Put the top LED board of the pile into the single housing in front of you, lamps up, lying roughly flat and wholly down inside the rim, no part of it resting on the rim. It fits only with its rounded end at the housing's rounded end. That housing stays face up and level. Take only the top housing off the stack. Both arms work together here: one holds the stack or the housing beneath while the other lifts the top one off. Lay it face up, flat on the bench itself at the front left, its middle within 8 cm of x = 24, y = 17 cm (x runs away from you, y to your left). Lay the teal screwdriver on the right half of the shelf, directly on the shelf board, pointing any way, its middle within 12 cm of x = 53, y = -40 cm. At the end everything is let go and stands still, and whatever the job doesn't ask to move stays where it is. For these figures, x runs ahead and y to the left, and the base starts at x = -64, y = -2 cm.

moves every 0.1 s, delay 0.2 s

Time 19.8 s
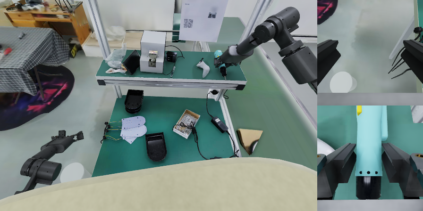C552 R584625419503579561600500495035e625582319 L377693353488567574599501514079e392637218 E492551

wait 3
R500501500
R500503500
R500503500
R500504500
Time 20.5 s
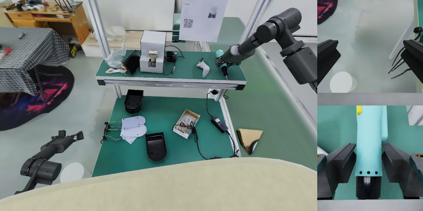C552 R584625419503579561600500495035e626582319 L377693353488567574599501514079e392637218 E492551

R500503500
R500503500
R500503500
R500504500
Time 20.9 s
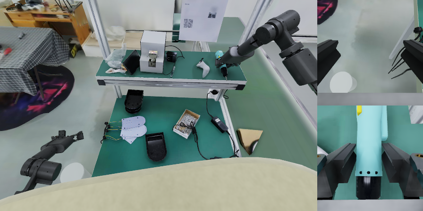C552 R584627419503579561600500495035e626583318 L377693353488567574599501514079e392637218 E492551

R500503500
R500503500
R500503500
R500503500
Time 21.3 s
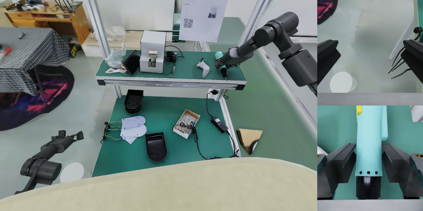C552 R584628419503579561600500495035e626584318 L377693353488567574599501514079e392637218 E492551

R500503500
R500504500
R500503500
R500503500
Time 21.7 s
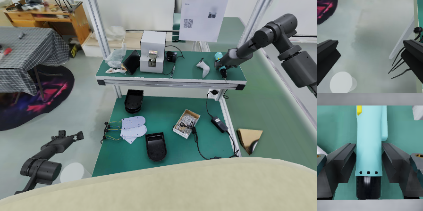C552 R584629419503579561600500495035e626584318 L377693353488567574599501514079e392637218 E492551

R500503500
R500504500
R500504500
R500503500
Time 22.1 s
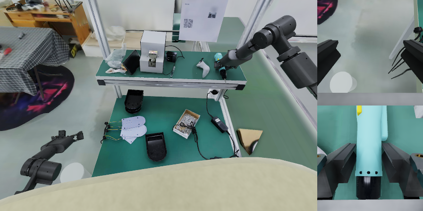C552 R584630420503579561600500495035e626585318 L377693353488567574599501514079e392637218 E492551

R500500500
R500500500
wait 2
R500500500500500500526
R500500500500500500526
R500500500500500500525
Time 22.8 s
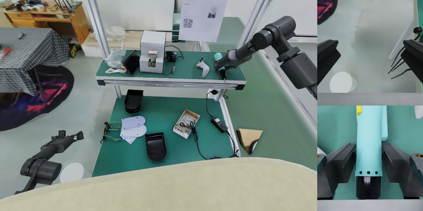C552 R583630420503579562600500496035e626585317 L377693353488567574599501514079e392637218 E492551

R500500500500500500509
hold
hold
hold
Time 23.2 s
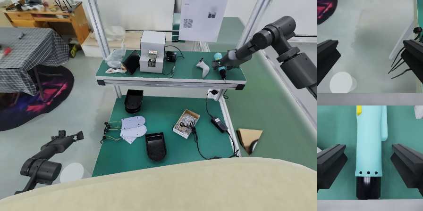C552 R583630420503579562600500496060e627584317 L377693353488567574599501514079e392637218 E492551

R499481486
R499462472
R492458464500494500518
R485462460500488500518
R483463458500486500515
R483463458500486500505
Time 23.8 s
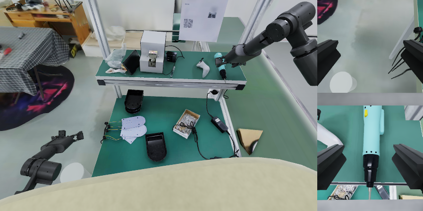C552 R580615406498579562600500503073e633579317 L377693353488567574599501514079e392637218 E492551

R484463458500486500500
R484463459500486500500
R483463459500486499500
R482463458501486500500
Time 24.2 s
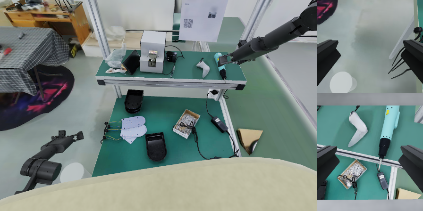C552 R573600388485579560597500524077e639572315 L377693353488567574599501514079e392637218 E492551

R490478476501492500500e507482498
R498494494e505491498
hold
hold
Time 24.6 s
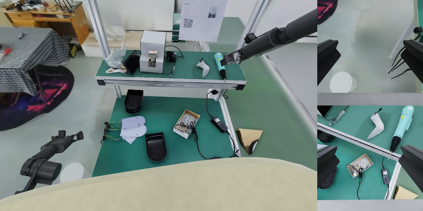C552 R569590377478579558593499536077e641566315 L377693353488567574599501514079e392637218 E492551

hold
R495505502500499500500e498504501
R481518506500495501500e491516503
R462535509500490501500e482532504
R445551509501486501500e474546503
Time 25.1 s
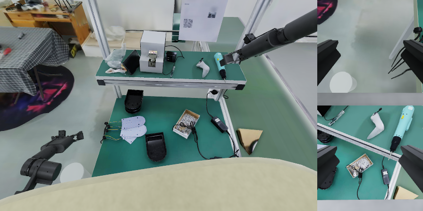C552 R566593378476578558592500539077e639570315 L377693353488567574599501514079e392637218 E492551

R433563506502484502500e468558497
R426572498502483504500e463567488
R424575489503484505500e461571477
R427573480503486505500e460569467
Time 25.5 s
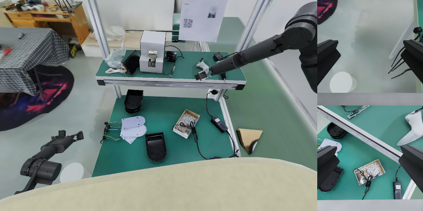C552 R539618381461575553580500559077e627591313 L377693353488567574599501514079e392637218 E492551

R433567473504487504500e461562459
R442558470504490504500e465553455
R453547471503493503500e470541457
R466533476503495502500e478529465
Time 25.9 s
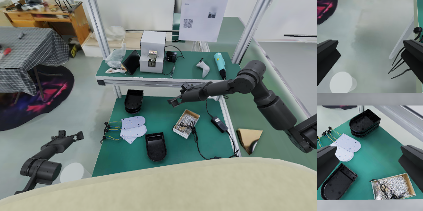C552 R514642373448570549569500573077e614613301 L377693353488567574599501514079e392637218 E492551

R480518485502497502500e487516477
R493508494e495506490
R499502499
hold
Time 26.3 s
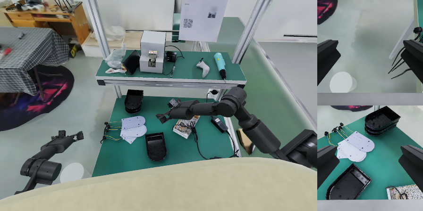C552 R502655364443567548564500577077e606625288 L377693353488567574599501514079e392637218 E492551

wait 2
R497501500500499500500e499499501
R490506499499497501500e497499503
R480511498498494502500e494498504
R472516498498491503500e491498506
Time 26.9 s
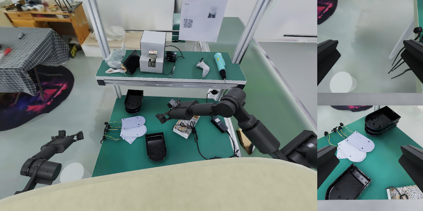C552 R501656365442567547563500578077e605625289 L377693353488567574599501514079e392637218 E492551

R467519499498491504500e489497507
R466522501498492505500e488496507
R467524505499493506500e487496508
R472526510500495506500e486495508
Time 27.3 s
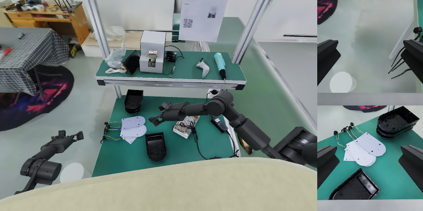C552 R488664364433565537551504586077e601624291 L377693353488567574599501514079e392637218 E492551

R478527515501497505500e485494509
R486530520501500503500e485494509
R494531524502503501500e486493509
R502530525503505500500e487494508
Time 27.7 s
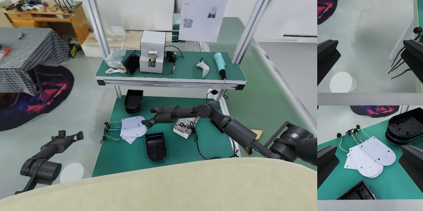C552 R479677370427560534546506588077e595622294 L377693353488567574599501514079e392637218 E492551

R508529525503505498500e489495506
R511526522503505497500e490495505
R511519517502504498500e493496504
R507511510501502498500e496498502
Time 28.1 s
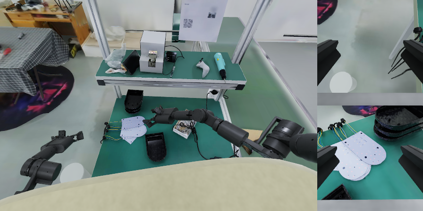C552 R481689380431560542552501585077e591620297 L377693353488567574599501514079e392637218 E492551

R503503504e498499501
hold
hold
hold
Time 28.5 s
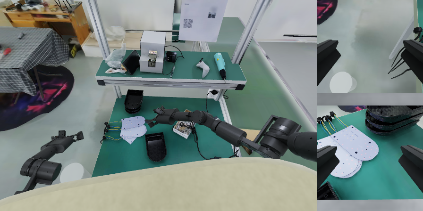C552 R483692382433561543553499585077e589619298 L377693353488567574599501514079e392637218 E492551

hold
L501500501e500500501
L504501502500499498500e500500502
L509503503500498497500e500500503
L513504504500497496500e500500505
L517505505500497494500e500500506
L521505506500496493500e500500508
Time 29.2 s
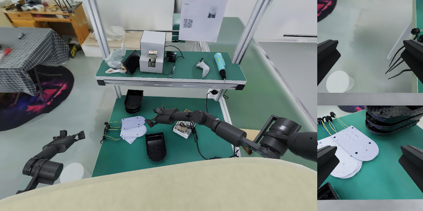C552 R483692382433561543553499584077e589619298 L380694354489567573598497518079e392637219 E492551

L523505506499495492500e500500510
L525505507499495492500e500500511
L528506508500494492500e500500512
L529506508500494491500e501500512
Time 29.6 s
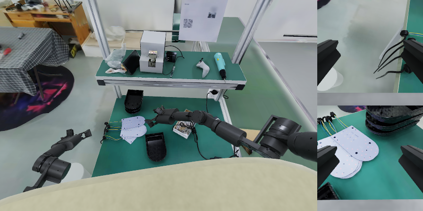C552 R483692382433561543553499584077e589619298 L390696356492569572596485525079e392637223 E492551

L530505507500494491500e501499513
L531504507500493491500e501499513
L531503507501493491500e501499514
L530502507501492491500e501499514
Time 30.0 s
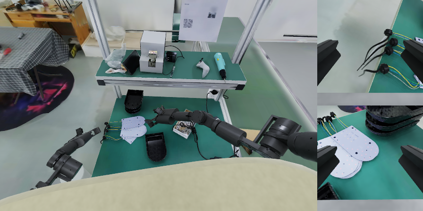C552 R483692382433561543553499584077e589619298 L403699359494570571589471535079e392637228 E492551

L530502506501493492500e501498515
L530500506502493492500e501498514
L528500505502493492500e502498513
L527499505502493492500e502498513
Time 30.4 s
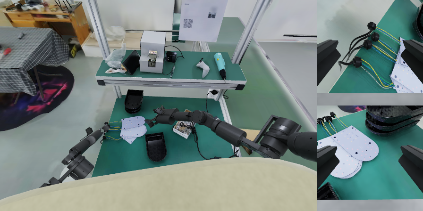C552 R483692382433561543553499584077e589619298 L416700362496569572579458545079e393636234 E492551

L526499505502494492500e502497513
L523498505503495493500e501497512
L522497504503495494500e501497511
L520497503503495494500e502498511
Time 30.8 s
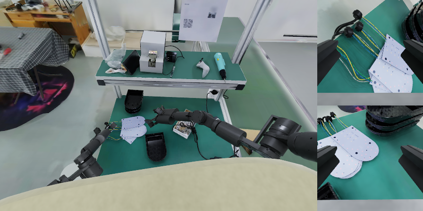C552 R483692382433561543553499584077e589619298 L426700364497567574568447551079e393635239 E492551

L517497503503495494500e502498509
L515497503502496495500e502498508
L513497502502497496500e501498507
L510497502502498497500e500498505
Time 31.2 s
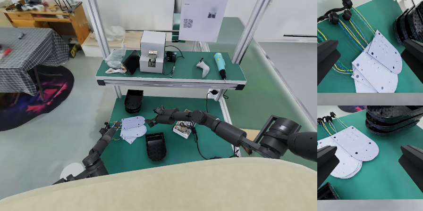C552 R483692382433561543553499584077e589619298 L434699365497565576559440554079e394634242 E492551

L507498501502499498500e500499503
L504499501e500499502
Le500499501
hold
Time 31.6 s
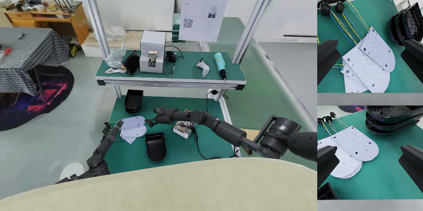C552 R483692382433561543553499584077e589619298 L437698365498563578555436554079e394634244 E492551

hold
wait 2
R496503504501498503460 L503502500500497497460
R493507507502495505460 L506503501501495493460
R491507507500496507460 L508504501501495492460
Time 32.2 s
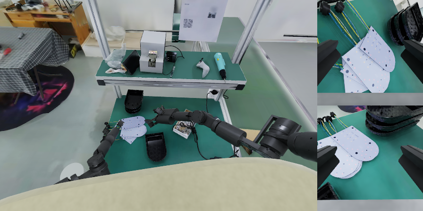C552 R482692384432559543551497586069e587619297 L437698365497563578553435554071e395634244 E492551

R492503505499498505460 L504504501501497495469
R492503505500498505471 L505503501501496495488e511502493
R492506507502495505485 L506504501501495493500e513502493
R489505507500496507500 L507505501501495492500
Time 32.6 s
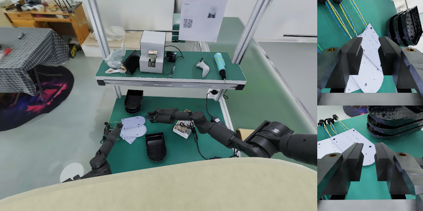C552 R480696386426554539545498589000e576616299 L439700366498561579543429556020e398636243 E492551

R486498503499497507500e484492522 L504503501501496495500
R490505505500496505500 L504505500501496494500
R494507507502496503500 L505507500501495493500
R496506505501496503500 L504505500500497496500
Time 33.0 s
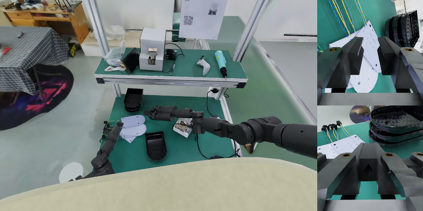C551 R473693392421548537542501591000e562607310 L438697371500560580533425557020e396637246 E492551

R495507505501496504500 L504504500500498496500e498522502
R495506506502496504500 L504505501501497495500e498522502
R495507505501496504500e500514511 L503506501501496495500
R495507506501496503500e501513512 L504505501501496495500
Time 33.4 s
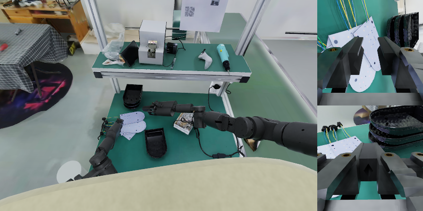C551 R476686391416544533537500593000e569605310 L445689367499560580524422558020e404639241 E492551

R495507506501496503500 L504505500501497495500
R495506505501496503500 L503504500500497496500
R495505504501496503500e504514510 L503504500500497496500
R496505504501497503500e504513510 L504504501501498496500e501521504
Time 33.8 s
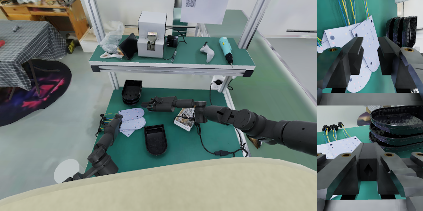C551 R475677392413540529532500595000e570600313 L447679367499559581516420558020e406637240 E492551

R497504503501498503500 L503504501e499519505
R498504503501498502500 L502503501500499498500
R498504503501498501500 L502503500500498497500
R498503503501498501500 L502503500500498497500
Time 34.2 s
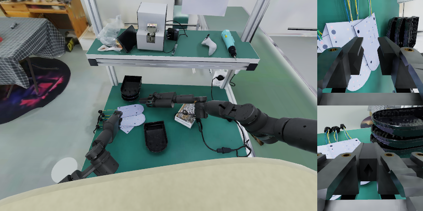C551 R474668397411536527529500596000e571595318 L448669371500558581511419558020e407635246 E492551

R498503502 L502503500
R498503502500499501500 L502502501500499498500
R498502502500498502500 L502501500501498498500
R498503502 L502503500
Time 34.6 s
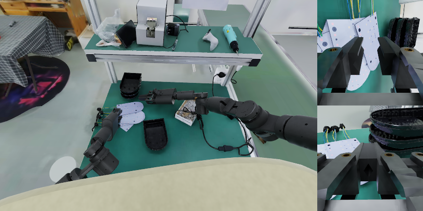C551 R475662397410535526528500596000e572593319 L450664370500558581507419558020e410634246 E492551

R498504502501499501500 L501503500500499498500e497512507
R498502503501498502500 L501502500500499498500e497513509
R498503503 L501502501500499498500
R498504502501499501500e502508505 L502503501500498498500
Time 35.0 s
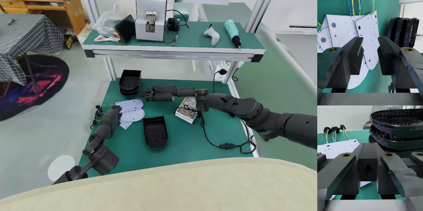C551 R472659398408533523525500597000e571593320 L449660370500558582504418558020e410635247 E492551

R498503501501498501500 L502501501501498498500
R499503502 L502503500
R499502502 L501502500
Le497503505
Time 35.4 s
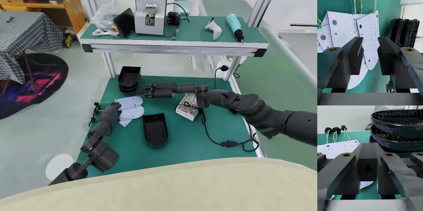C551 R470653398408532523523499597000e569590320 L448654369500557582500418557020e409633248 E492551

Le497503505
hold
hold
hold
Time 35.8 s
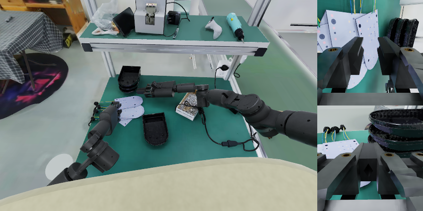C551 R470652398408532523524498597000e568591319 L449653369500557582500418557020e409633248 E492551

R502504501500501499500e498503498
R507512504499503498500e494511492
R509516505498504498500e490519485
R504511502499504499500e488523480
R496500498501503500500e488523477
R489491492502501502500e491518479
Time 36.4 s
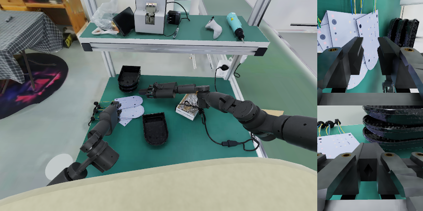C551 R473656400410534527529500596000e566595315 L448653369499557582500418557020e408633248 E492551

R490489492e494511486
R495495496e497504495
hold
hold
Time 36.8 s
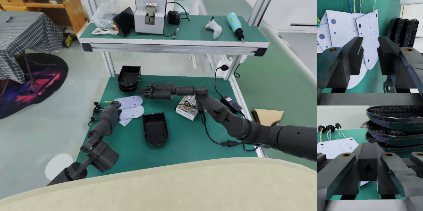C551 R469654398410532529530499595000e562603307 L449653369500557582500418557020e408633248 E492551

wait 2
R500502501500506500500 L500503500500500499500
R500504502500512499500 L499505500
R499506497500509499500 L499504500
R499505499498505496500 L499504500
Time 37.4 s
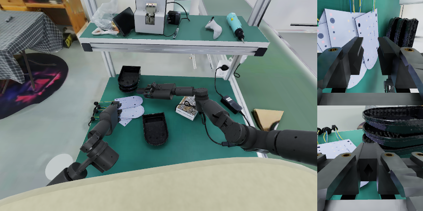C551 R470654399413532537538499592000e560606303 L449653369500557582500418557020e408633248 E492551

R499504502497504494500e504506494 L500504500500499500500
R499504503498503493500e507505498 L500504500
R499504501498502494500 L500503500
R500503503498502495500 L499502501
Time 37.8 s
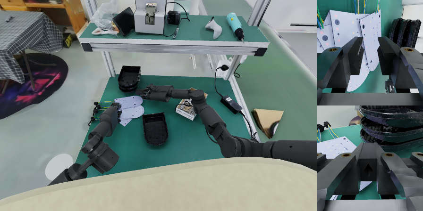C551 R468656398417540540544500590000e557610296 L448655369500557582499418557020e407633248 E492551

R500503502498502495500 L499502501e496499503
R500502502498502495500e507500503 L500502500
R499503502498502496500e509500505 L500503500
R500503503498502495500 L499503500
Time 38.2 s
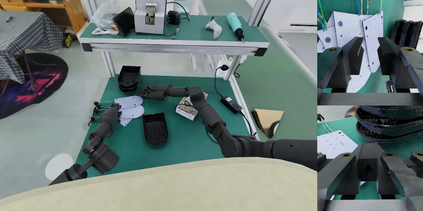C551 R468657399422547541547500588000e558610296 L448657369499557582499418557020e407633247 E492551

R500502502498502496500 L499502500499499499500
R500502502499501496500
R499502502498501496500e506497507
R499502502498502496500e507496508
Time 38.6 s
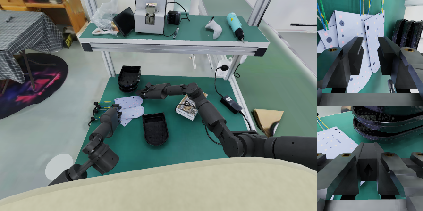C551 R469658400426552543550500587000e559609298 L448657369499557582498418557020e407633248 E492551

R501503503499502495500
R500503503498502495500
R499501502498502496500
hold
